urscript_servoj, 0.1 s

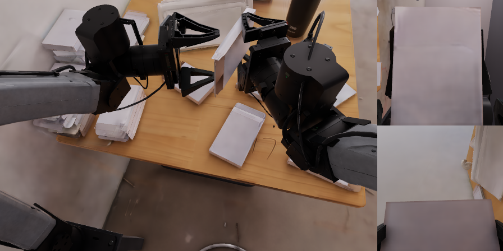R joints 40 100 54 42 13 92, 419 -6 225, 89 46 -7, -7 -1 -100, 86. L joints -15 99 51 47 63 -92, 364 52 228, 20 -98 -1, 6 0 100, 98. Camera 63 1 546, 43 18 -88, 20 -98 -10
servoj([0.6996, 1.7413, 0.9431, 0.7317, 0.2249, 1.6119]) # right
rq_move(31) # right
servoj([-0.2694, 1.7360, 0.8863, 0.8241, 1.1018, -1.6118]) # left
rq_move(0) # left

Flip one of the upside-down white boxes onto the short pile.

rq_move(38) # right
servoj([-0.2835, 1.7342, 0.8827, 0.8244, 1.0886, -1.6134]) # left
